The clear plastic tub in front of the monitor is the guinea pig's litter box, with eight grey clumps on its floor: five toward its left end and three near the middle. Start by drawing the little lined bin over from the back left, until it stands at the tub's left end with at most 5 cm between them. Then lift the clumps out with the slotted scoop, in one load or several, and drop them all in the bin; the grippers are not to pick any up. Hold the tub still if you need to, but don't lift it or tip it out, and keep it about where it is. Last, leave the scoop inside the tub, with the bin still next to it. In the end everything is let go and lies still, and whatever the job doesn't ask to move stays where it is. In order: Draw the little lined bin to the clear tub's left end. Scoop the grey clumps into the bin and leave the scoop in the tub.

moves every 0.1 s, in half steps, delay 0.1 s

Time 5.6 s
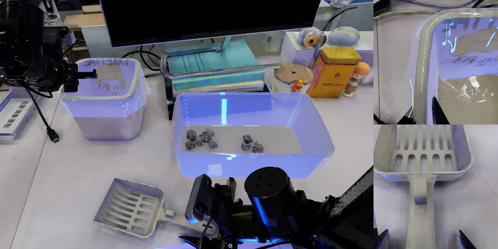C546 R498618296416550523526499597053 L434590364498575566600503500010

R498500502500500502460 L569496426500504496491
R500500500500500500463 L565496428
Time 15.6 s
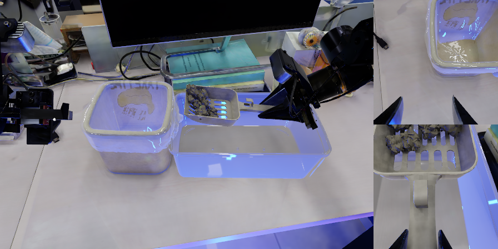C546 R538591343418557507508499600021 L450562308503573568600500495045

R492482497505498511490 L496506500
R492482497503498510490 L496506500
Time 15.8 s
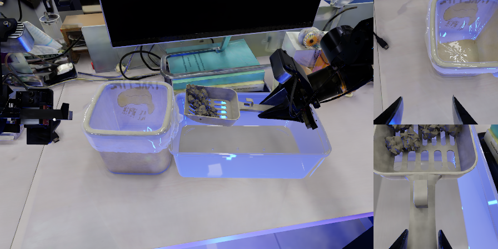C546 R538591343418557507508499600021 L450562308503573568600500495045

R492482499503498510490 L496506500
R494484499503498506490 L496504500
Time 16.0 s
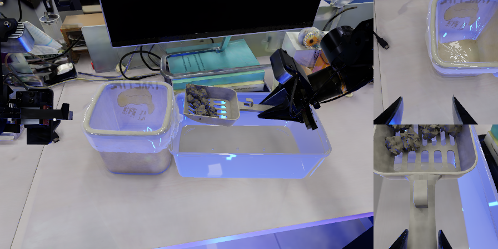C546 R538591343417555507507499600021 L450562308503574568600501495045

R498490502 L498504500
R498494502
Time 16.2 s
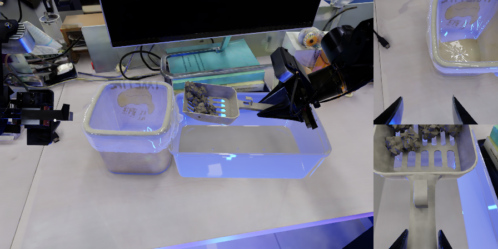C546 R537590343416554507507498600021 L449562308502574567600501495045

hold
hold
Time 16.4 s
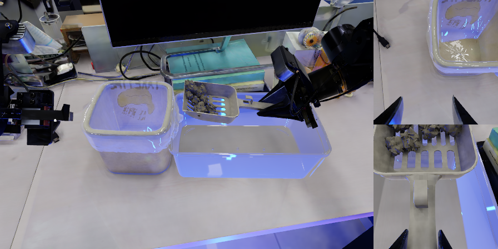C546 R537589343416554507507498600021 L449562308502574567600501495045

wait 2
R494484497500500502490
R486470495498502502490
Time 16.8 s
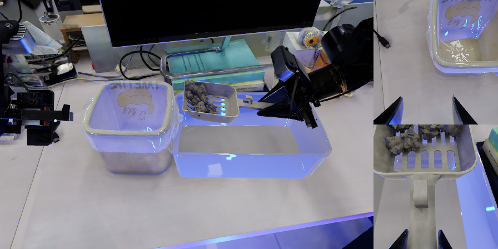C546 R537589343416553507507497600021 L449563308502574567600501496045

R461448492496508502490
R435436490492510499490
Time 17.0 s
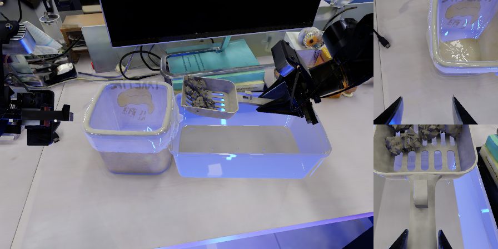C546 R535585343415553508508497600021 L449563308502574567600501496045

R412444499497514488490
R403460509498518478490
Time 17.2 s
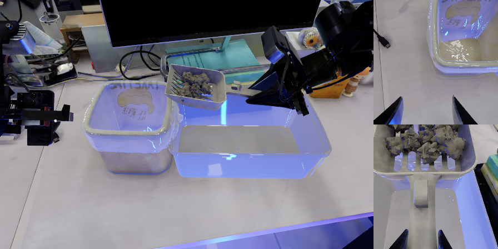C546 R527578341415553509509498600021 L449563308502574567600501496045

R413468522513514469490
R431470531526510462490
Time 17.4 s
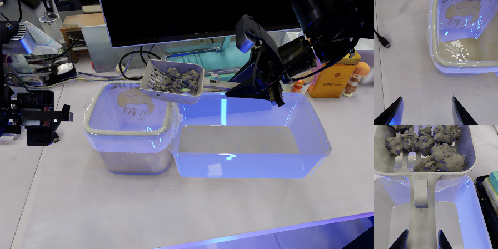C546 R517573341419558512511495599021 L449563308502574567600501496045

R456474536537504455490
R476480536543500450490
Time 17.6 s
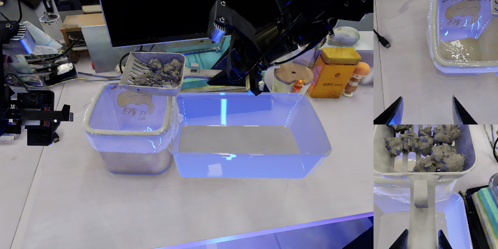C546 R510568344426564518510484598021 L449563308502574567600501496045

R487476533551494447490
R487472531553490447490
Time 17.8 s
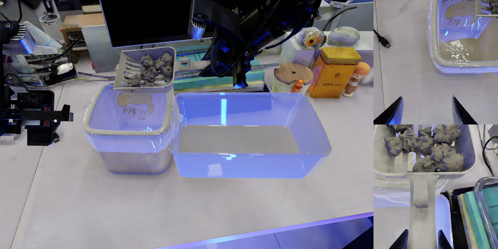C546 R507565346435571526505469595021 L449563308502574567600501496045

R485474527557486449490
R484476525559482451490
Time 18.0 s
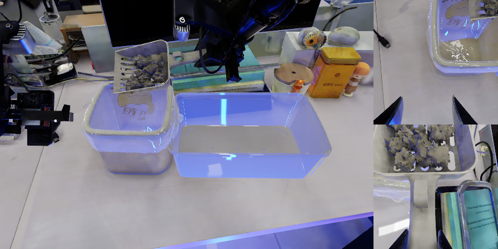C546 R504561348443575535494453588021 L449563308502574567600501496045

R482480522564476458490
R480480522568470464490
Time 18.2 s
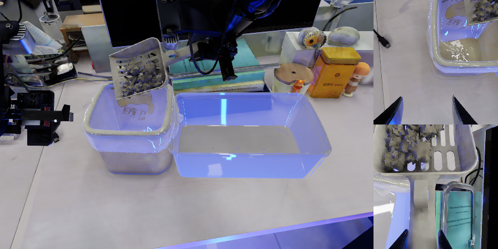C546 R501559349450575544479440577021 L449563308502574567600501496045

R476476520571466469490
R472464517575462471490
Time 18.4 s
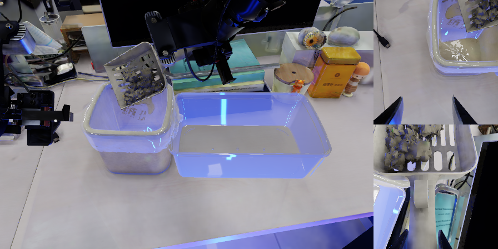C546 R499559349451571551463430562021 L449563308502574567600501496045

R471464509575462473490
R471466505573462475490
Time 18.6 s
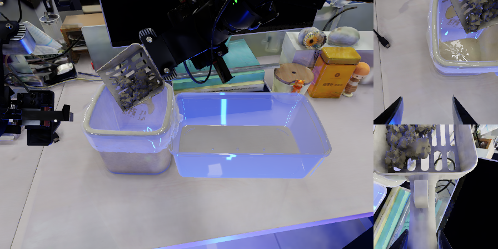C546 R495557349448563558450423539021 L449563308502574567600501496045

R476472500566464480490
R480474498562466484490
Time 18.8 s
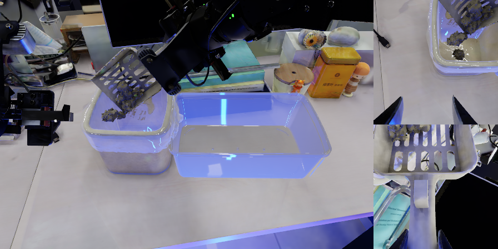C546 R492555347443555561440421515021 L449563308502574567600501496045

R488480499549474489490
R492484501537484492490
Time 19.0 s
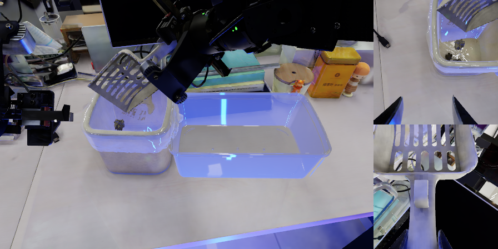C546 R490554346437547562437423495021 L449563308502574567600501496045

R499488506520496496490
R503490508510502499490
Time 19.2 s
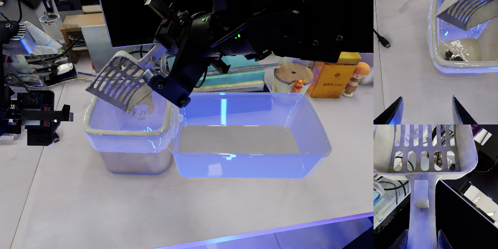C546 R489553345434543561436425484021 L449563308502574567600501496045

R505494509506506499490
R507496511506508499490
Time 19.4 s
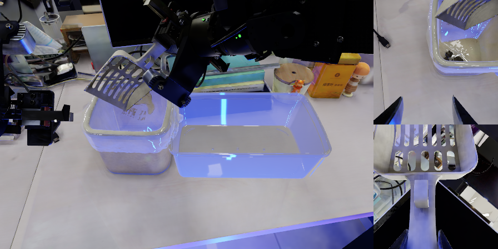C546 R488552345433542561436425482021 L449563308502574567600501496045

R507496511506508499490
R509496513504508500490
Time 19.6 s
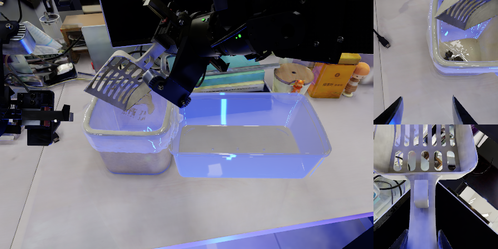C546 R488552345433542561436425481021 L449563308502574567600501496045

R507498509504506500490
R505500507
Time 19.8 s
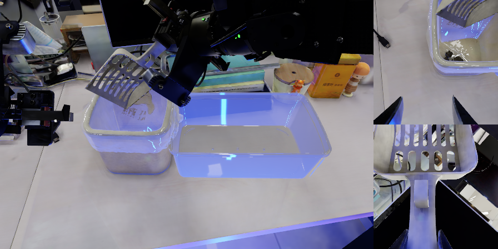C546 R489552345434541563436426481021 L449563308502574567600501496045

R504498504
hold
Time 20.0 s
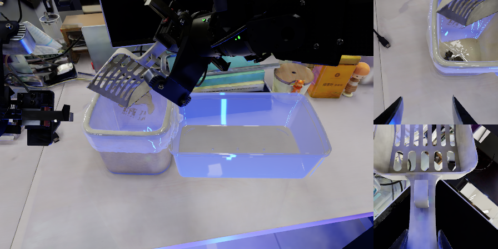C546 R489552346435541563436426482021 L449563308502574567600501496045

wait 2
R508496505490508503490
R513490509481514506490
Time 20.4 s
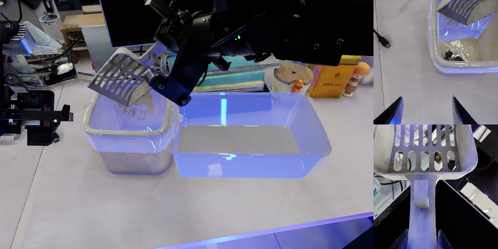C546 R489552346435541564436426482021 L449563308502574567600501496045

R530486517459528512490
R542490522440538516490
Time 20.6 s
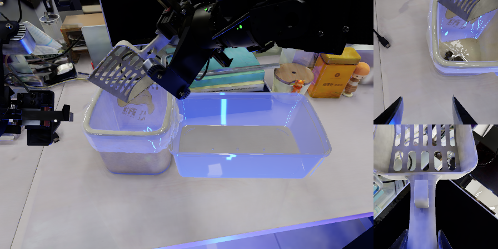C546 R491549347437543565437423490021 L449563308502574567600501496045

R559506516428546517490
R568522505420550514490
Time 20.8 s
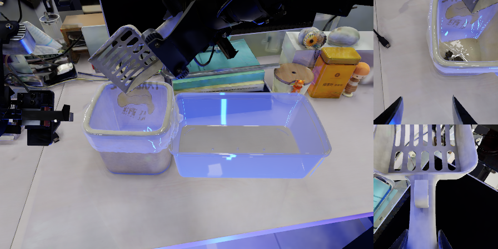C546 R495545350442550564443419512021 L449563308502574567600501496045

R581544490416550512490
R592558479414548512490
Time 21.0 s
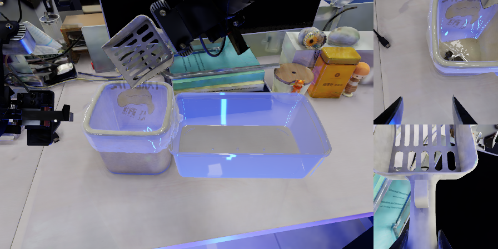C546 R502545352450562561451422539021 L449563308502574567600501496045

R598568467413546510490
R600568462413546510490
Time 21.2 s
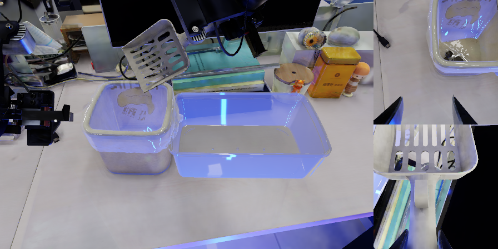C546 R512550351456574551462433564021 L449563308502574567600501496045

R597570455415546508490
R591568451417544508490
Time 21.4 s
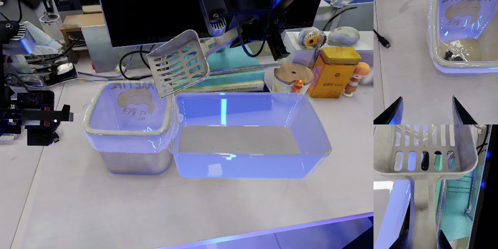C546 R522555349461584538476451584021 L449563308502574567600501496045

R577576453427540505490
R563584456436534502490
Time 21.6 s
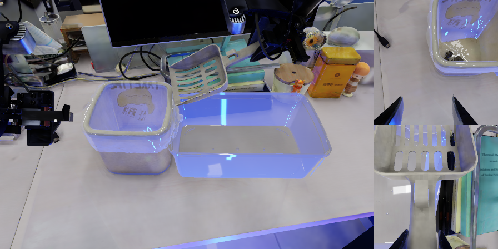C546 R531561346464590524490471595021 L449563308502574567600501496045

R536596465454524494490
R516602475469514489490
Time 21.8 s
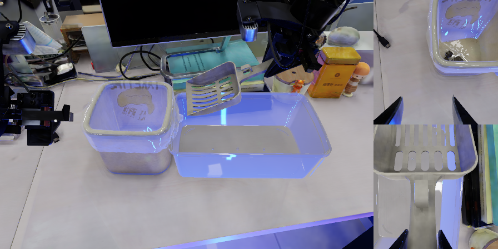C546 R537569343466593512500487599021 L449563308502574567600501496045

R501602488483506486490
R494604495492504483490
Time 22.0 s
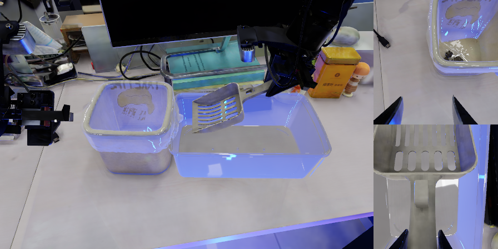C546 R539578341471595506503495600021 L449563308502574567600501496045

R496598498495502485490
R500592498495502487490
